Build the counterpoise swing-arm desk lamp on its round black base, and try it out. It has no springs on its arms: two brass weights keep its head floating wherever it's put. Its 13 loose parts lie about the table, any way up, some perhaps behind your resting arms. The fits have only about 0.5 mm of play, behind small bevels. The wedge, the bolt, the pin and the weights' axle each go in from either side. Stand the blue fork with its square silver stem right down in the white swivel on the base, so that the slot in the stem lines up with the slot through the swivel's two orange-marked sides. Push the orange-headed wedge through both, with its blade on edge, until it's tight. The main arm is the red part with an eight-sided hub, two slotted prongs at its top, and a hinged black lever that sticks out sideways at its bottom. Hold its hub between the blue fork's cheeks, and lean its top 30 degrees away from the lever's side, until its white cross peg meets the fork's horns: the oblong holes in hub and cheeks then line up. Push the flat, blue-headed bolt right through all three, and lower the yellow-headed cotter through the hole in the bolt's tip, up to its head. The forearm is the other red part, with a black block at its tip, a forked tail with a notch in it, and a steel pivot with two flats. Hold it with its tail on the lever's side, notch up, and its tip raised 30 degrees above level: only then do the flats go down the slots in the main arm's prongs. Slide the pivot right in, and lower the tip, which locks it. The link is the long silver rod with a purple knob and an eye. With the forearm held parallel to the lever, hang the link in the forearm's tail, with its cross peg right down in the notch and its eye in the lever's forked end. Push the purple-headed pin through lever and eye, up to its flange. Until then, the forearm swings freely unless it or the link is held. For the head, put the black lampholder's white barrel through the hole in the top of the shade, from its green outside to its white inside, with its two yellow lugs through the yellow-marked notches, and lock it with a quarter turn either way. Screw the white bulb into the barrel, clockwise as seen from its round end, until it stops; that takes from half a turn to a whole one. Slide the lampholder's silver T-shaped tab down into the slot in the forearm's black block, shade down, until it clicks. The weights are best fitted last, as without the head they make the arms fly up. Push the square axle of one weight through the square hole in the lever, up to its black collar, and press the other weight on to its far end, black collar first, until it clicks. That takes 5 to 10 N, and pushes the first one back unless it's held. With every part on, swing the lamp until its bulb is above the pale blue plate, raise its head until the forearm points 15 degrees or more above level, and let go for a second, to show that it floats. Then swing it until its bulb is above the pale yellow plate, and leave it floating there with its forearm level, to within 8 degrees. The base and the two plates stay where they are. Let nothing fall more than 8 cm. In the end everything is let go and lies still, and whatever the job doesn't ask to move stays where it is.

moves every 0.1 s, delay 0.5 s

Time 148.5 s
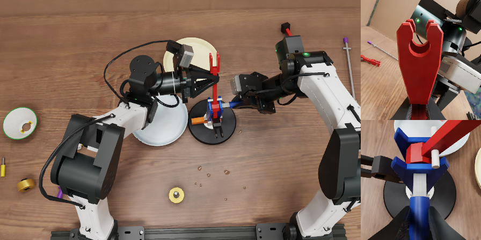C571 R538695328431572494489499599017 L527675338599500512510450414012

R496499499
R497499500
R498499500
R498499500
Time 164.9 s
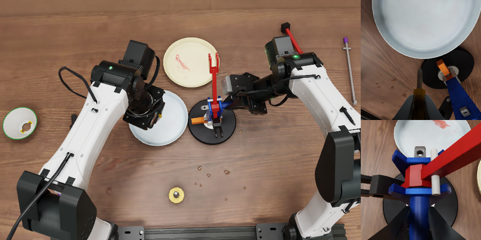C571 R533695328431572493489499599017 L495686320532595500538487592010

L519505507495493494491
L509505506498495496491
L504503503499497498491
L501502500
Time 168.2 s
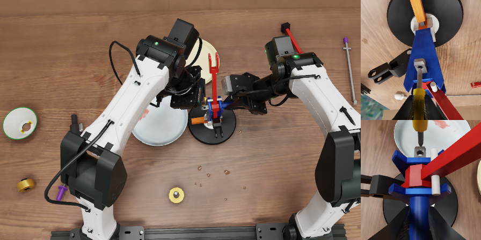C571 R533695328431572493489499599017 L517685326547588493516500599010

L502501500
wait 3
L500500498
L499500497500501501491
L499500496
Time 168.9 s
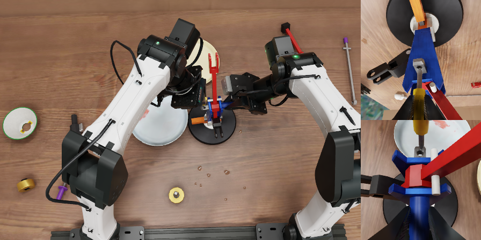C571 R533695328431572493489499599017 L518685326547588492516500599010

L499500498
hold
L498500499
L498500499
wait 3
L499501500
L498502502
L498503502
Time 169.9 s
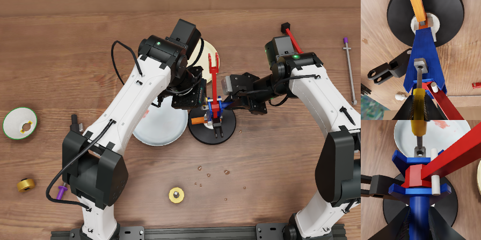C571 R533695328431572493489499599017 L518685326547588492516500599010

L497504502
L499506502
L501509500
L501511500
L501512500
L501510500
L500510499
L500510499
L500510499
L500510499
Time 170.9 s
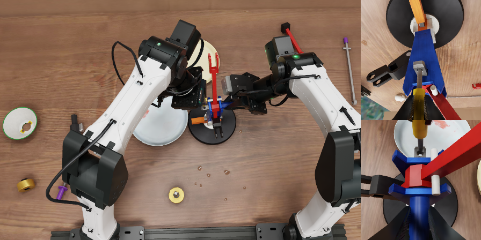C571 R533695328431572493489499599017 L518686327547588493517499599010

L500510499
L499508499
L499505500
L499504500
L499503500
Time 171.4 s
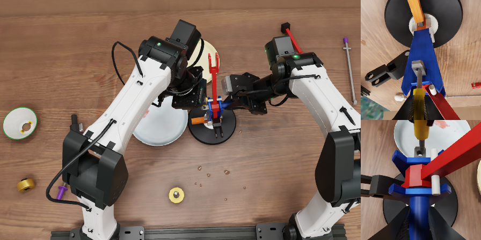C571 R533695328431572493489499599017 L519686326548588492517499599010

L499502500
hold
hold
hold
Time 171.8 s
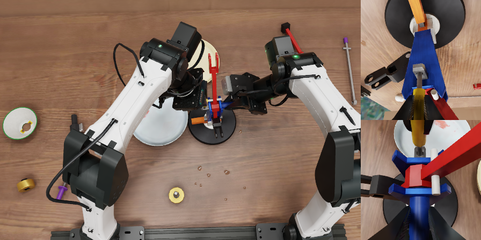C571 R533695328431572493489499599017 L519687326547588492517500599010

L498505501500499499491
L497510502
L497511501
L498507500
L498503500
L498502500
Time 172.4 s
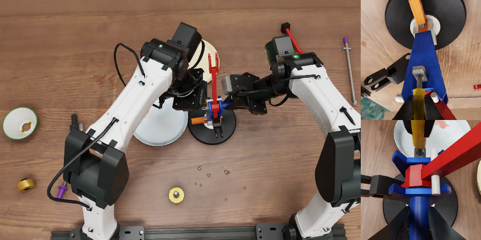C571 R533695328431572493489499599017 L519689326547588492517500599010

L499501500
L498501500
L498501500
L499501500
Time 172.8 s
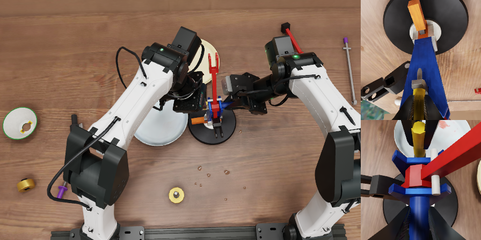C571 R533695328431572493489499599017 L519692326547588492517500599010

L499501500
L499501500
hold
hold
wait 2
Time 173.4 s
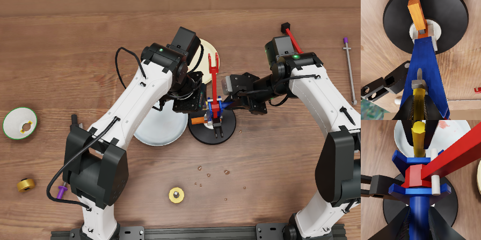C571 R533695328431572493489499599017 L519692326548587492517500599010

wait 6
L499501500500500500514
L499501500500500500511
L499501500500500500508
L501495503
L501495503
L501495503
R500500500500500500518 L501495503
R500500500500500500518 L501495503
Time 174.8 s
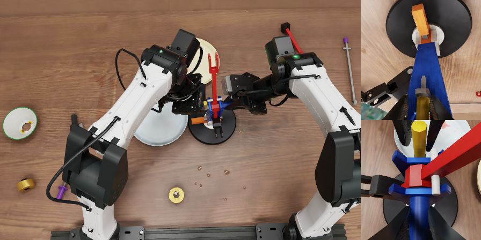C571 R533695328431572493489499599017 L518694325547588491517502599020

R500500500500500500514 L501495503
R502502501 L501495503
R502503501 L502495503
R502503501 L502495502
R506493500 L494490502
R510484500 L486485501
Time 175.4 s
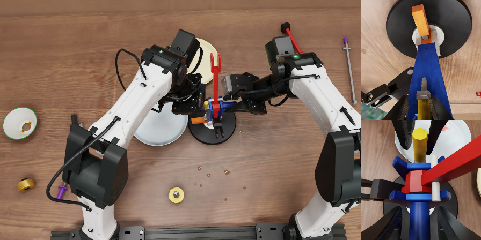C571 R533694328429570493489499599033 L518694325547588491517502599020

R512476502 L479480502
R514471505503500499500 L478476502
R512479505504500499500 L487480500
R507488505505500499500 L496484499502502498500
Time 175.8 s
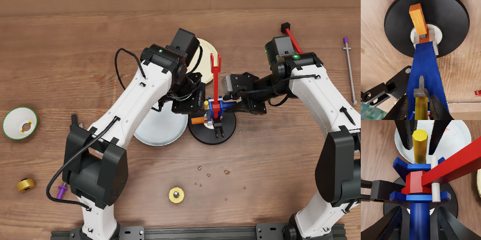C571 R533694327429570492489500599033 L518693326547588492517500599020

R504495502503500499500 L501489496
R504497501 L501489496
R504497501 L501492496
R504497501 L501492495
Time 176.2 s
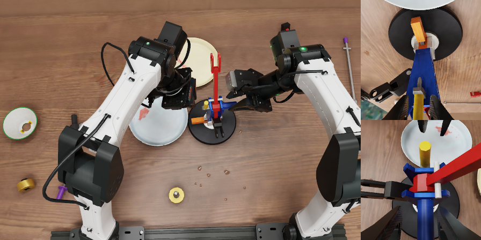C571 R536687327430570491489502599033 L510689329547588492515501599020

R503497501 L501493497
R502497501 L501493497
R502498501 L501494498
L501497499
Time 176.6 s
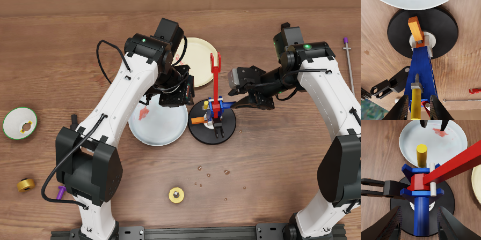C571 R536686328430570491489501599033 L510688329547588491516501599020

hold
hold
hold
hold
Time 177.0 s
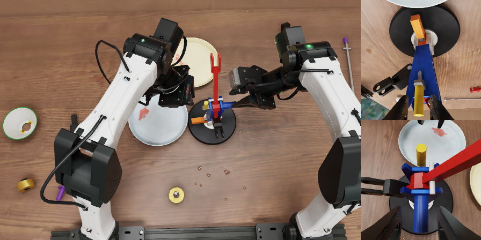C571 R536686328430571493489499599033 L510686328548587492517500599020

R505496503500502499500 L491497499502503502500
R511493507499504499500 L481493498503505503500
R520498517499509498500 L467493496509513507500
R525507525499514498500 L455493497516520510500
R529516529497518497500 L441496492522530515500
R531521530494521497500 L429502485524538520500
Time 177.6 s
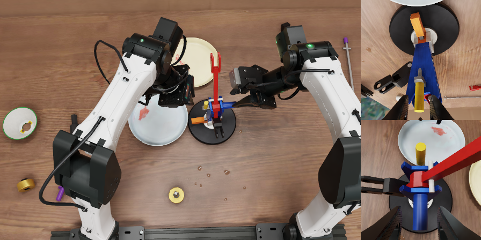C571 R537685328430571493489499599033 L510686327548587491517501599020

R534526531491523497500 L421507482526543524500
R536531533490524497500 L417508483527546526500
R542536539489528497500 L416507483527548527500
R547536544489532497500 L416506483527549528500
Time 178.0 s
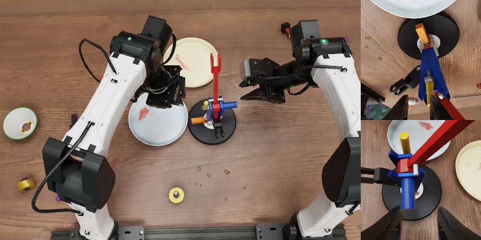C571 R545683335431573504501495600033 L500681325542590495533490594020

R551537547489535497500 L417507481525550530500
R553538547488536497500 L419507480524551530500
R553539547487537498500 L423507480522551530500
R554540548488537498500 L428508479520550530500
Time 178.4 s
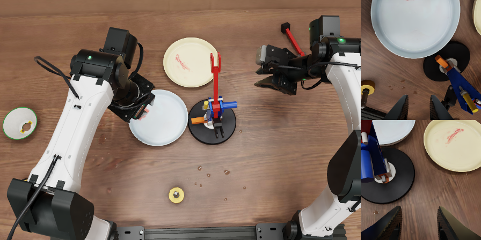C571 R557688346437575519524495597033 L477679319525596511569475568020

R555541548489538498500 L444509482515545525500
R556541547489539498500 L461510485510540520500
R553541543490537498500 L482511493505529512500
R550540541491535498500 L496512497502520506500
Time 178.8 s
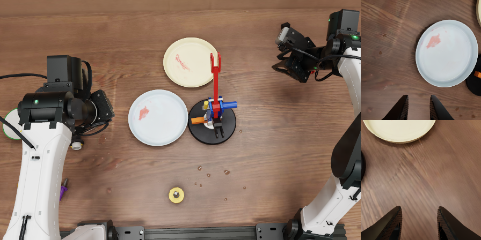C571 R572693361448578535552496585033 L453677315512594533593478530020

R533541530492526499500 L502512499500511502500
R518543521493518500500 L501512498499506501500
R506536510494510501500 L500512498498502500500
R502528505495506501500 L499511498
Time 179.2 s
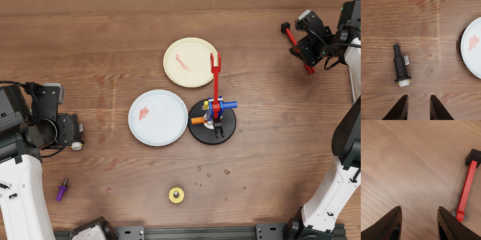C571 R591701379468582548581498558033 L432676309503588548599502489020

R500521503497504500500 L499509498
R500518503497503500500 L499506499
R499520501497502501500 L499505500
R499520501497502501500 L499503501
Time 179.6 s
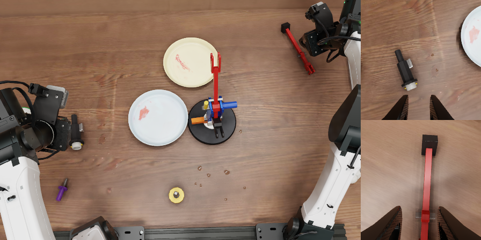C571 R600709387479584550591498541033 L433676309505587549598505479020

R499519500497502501500 L500503501
R499515499497501501500 L500502500
R499508499
R498502500
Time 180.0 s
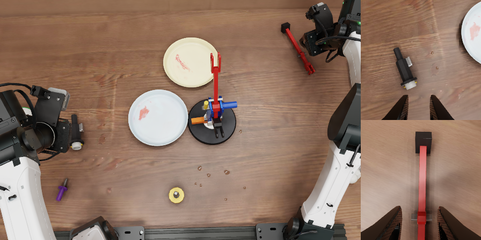C571 R600709388481584550592498539033 L433678309506587548598505479020

hold
hold
hold
hold
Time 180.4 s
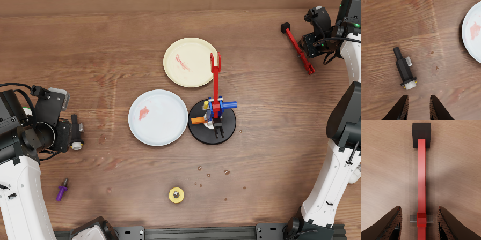C571 R601714388481586548593500537033 L433678309506588548598505479020

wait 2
R498510505
R497522510
R496531512
R494536510
R495528508
R497518508
R499506506
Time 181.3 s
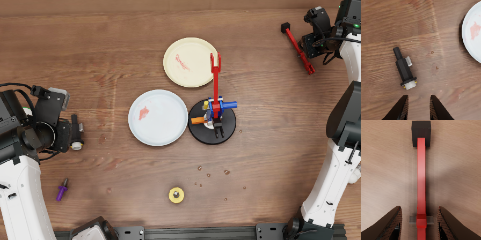C571 R601715389481585549593500537033 L433678309506588548598505479020

R500500505
R499501503
R499501502
R499502502
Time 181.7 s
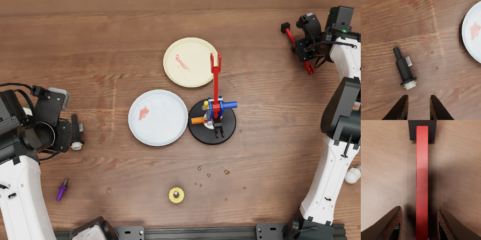C571 R599727391480586547593501538033 L433678309506588548598505479020

R499502501
R499502501
hold
R500501500500500500467
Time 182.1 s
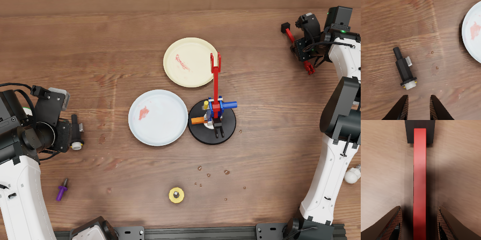C571 R599727392480586548593500538033 L433678309506588548598505479020

R501501500500500500467
R500501500500500500490
R500501499500500500491
R500501499500500500491
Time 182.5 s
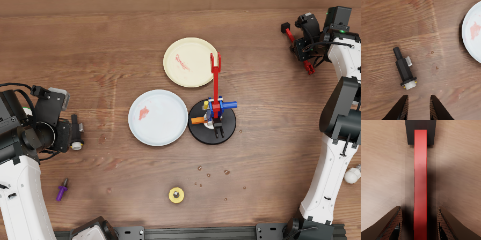C571 R599727392481586548593500538033 L433678309506588548598505479020

R500501499500500500491
R500502499
R500502498
R500502498
R500502498
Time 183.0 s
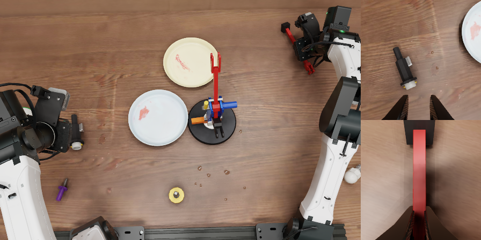C571 R599727393481585548593500537010 L433678309506588548598504479020

R500502498
R500502498
R500502498
R500502498
R500502498
R500502498
R500502498
R500502498
R500502498
R502487496
R504472494
R497454483503496498491
R491435476508493496491
R483424466514489493491
R479415466520486491491
R471416459522483489491
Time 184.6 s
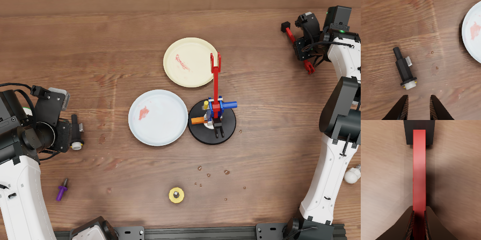C571 R599727392480586547593501537010 L433678309506588548598504479020

R465424454521480489491
R462433450521479488491
R462437449521478488491
R460440448522477488491
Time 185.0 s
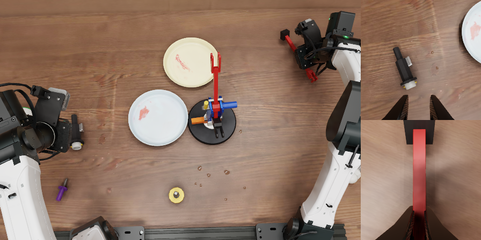C571 R595715379481585549590495544010 L433678309506588548598504479020

R459441449523476487491
R456445448524476487491
R454449447524475486491
R456457450523476487491
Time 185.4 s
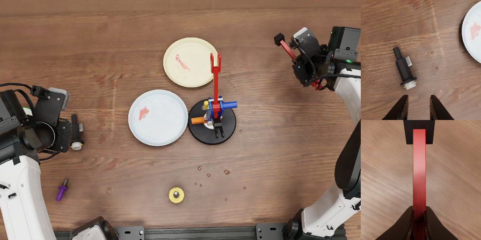C571 R584698361480577560578476557010 L433678309506588548598504479020

R458462454523478487491
R460469457522479487491 L516499497497507500500
R461473458521480487491 L531498494494515500500
R464478461521482487491 L552495491492525501500
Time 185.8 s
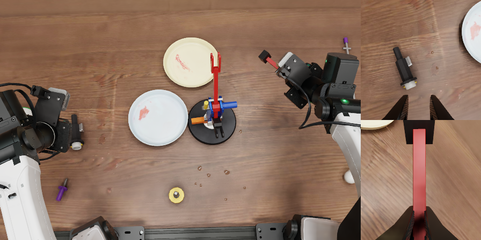C571 R570685342474567570559454566010 L433678309506588548598504479020

R465481463521483488491 L564489492492532502500
R465486465521483487491 L570485493493536503522
R465489466521484487491 L571484493493537503522
R462494465523483486491 L571486491492537502511
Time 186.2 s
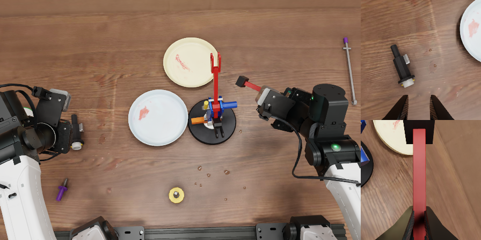C571 R555677326463555574534434567010 L437680307510590542597501475020

R460498465524483486491 L572486490492537501500
R459505467525483485491 L572487490492537501500
R459511470524484485491 L573487489492537500500
R469513480521488487491 L571487490492535499500
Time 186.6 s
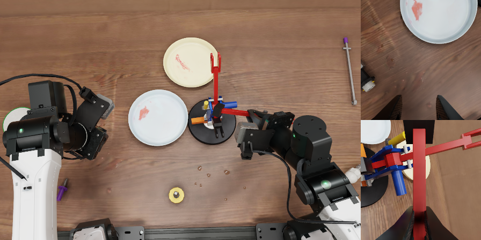C571 R542676314452547574514420559010 L458679302522594524584494446036

R478513489518492489491 L568488490493533497500
R491507498512498492491 L552497493496523496500
R498499501507501495491 L537505495499515495500
R502491504505502499491 L520503497500508495500
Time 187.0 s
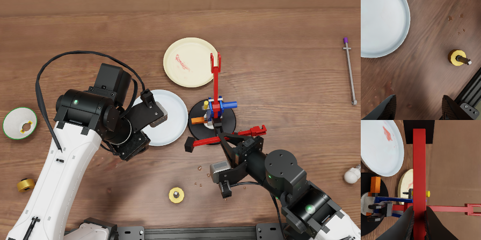C571 R525678300437536569489408538010 L482676296525597499555485418042

R501487504504502501491 L513499499501506496500
R501487503504502502491 L509499498500505497500
R501487503503502502491 L508499499500504497500
R500488502503501502491 L508498499500504497500
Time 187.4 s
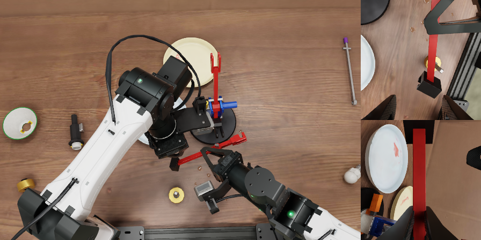C571 R517686294433534566474406522010 L502676293521596481527476407042

R499489501502500502491 L508498499501504497500
R498491501 L507498499501503497500
R498492501 L505498500501502498500
R498493501 L502498500
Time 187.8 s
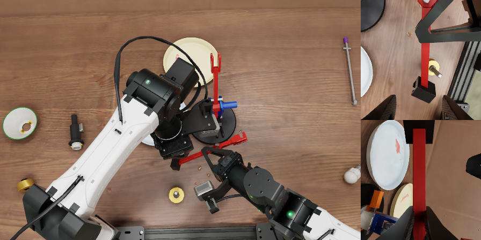C571 R517686295434534567473406521010 L503677293522596481525476406042

R498493501 L501498501
R498494501 L501498501
R499497500 L501498501
L500499501
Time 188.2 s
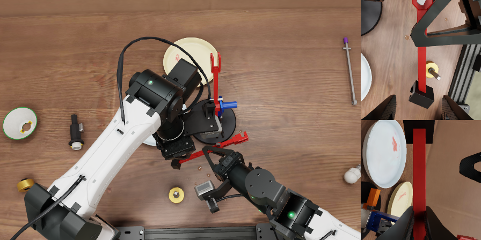C571 R517684295434533568474406520010 L505677292523595481522475406042

hold
hold
L500505499
L501511497500498500500
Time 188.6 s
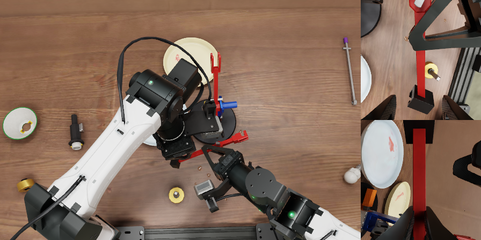C571 R517683295434531568475405519010 L505676292524595481522476405042

L501517494499497500500
L498522488496496501500
L498520487497496501500
L499518487498497501500
L499514488498497501500
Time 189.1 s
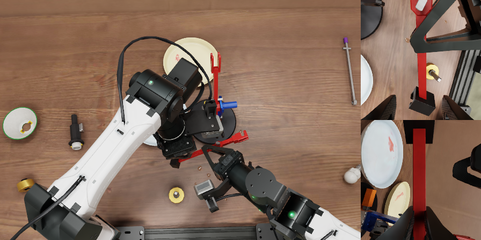C571 R517683295434531568474405519010 L506677293525595483521478405042

L498513489498497501500
L497508491499497501500
L496504491499497501500
L495501493
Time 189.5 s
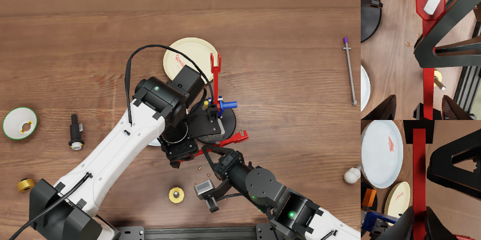C571 R517683295434531568474405519010 L508684292525595482522476405042

L495500493
L495500494
L495501494
L496500495
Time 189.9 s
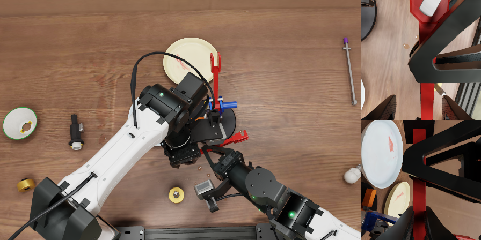C571 R517683295434531568474405519010 L508687291525595481522475406042

L497501497
L498501499
hold
hold
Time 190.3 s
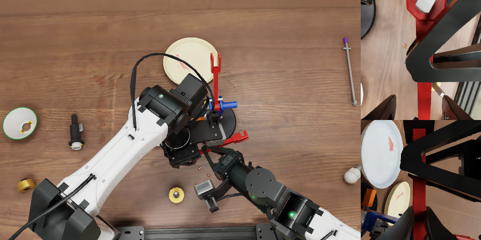C571 R517683295434531568474405519010 L508687290525595481523475406042

hold
L500500500500500500460
L500500500500500500460
L500500500500500500482
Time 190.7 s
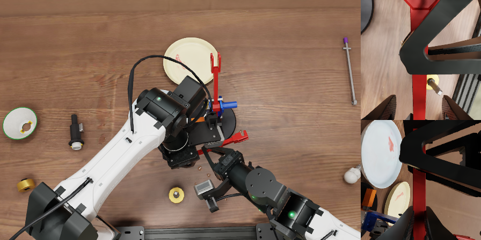C571 R517683295434531568474405519010 L507687289525595481524475406042

L500500500500500500489
L500500500500500500489
L500500500500500500489
hold
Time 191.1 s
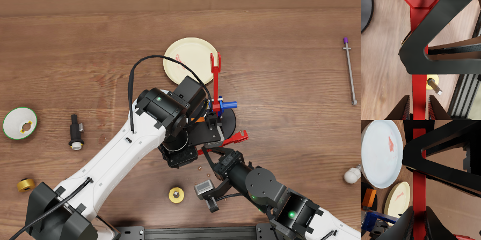C571 R517683295434531568474405519010 L507687289525595481524475406015

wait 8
R500500500500500501516
R500500500500500501516
R500500500500500500512
L499500500500500500490
L499500500500500500492
L499500500500500500492
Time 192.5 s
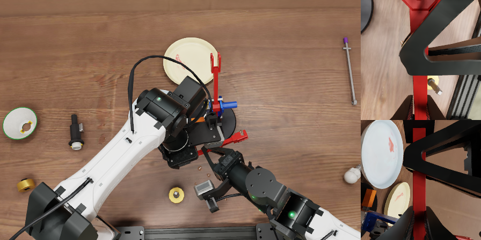C571 R517683295433531568474405519011 L507687289525595481524475406012

L500500501500500500492
R507498493 L500500501
R514495486 L500500501
R521490479 L500500501
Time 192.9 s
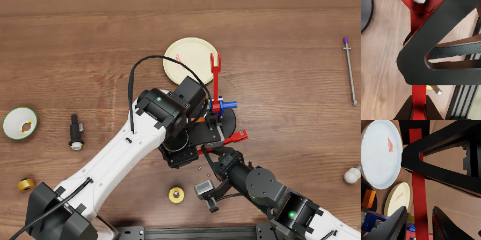C571 R517682295433531568475405519024 L507687289525595481525475406009

R524490474500500500500 L500500500
R530492485498505502508
R533489499496509506508
R535489509495512509500
R535491510493512510500
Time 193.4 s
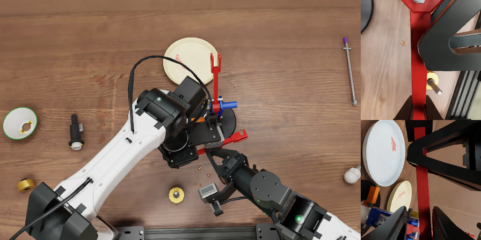C571 R521681291433532567474405519024 L507687289525595481525475406009

R529494506493508509500
R523495503493505509500
R518496502494503508500
R515497501494501507500
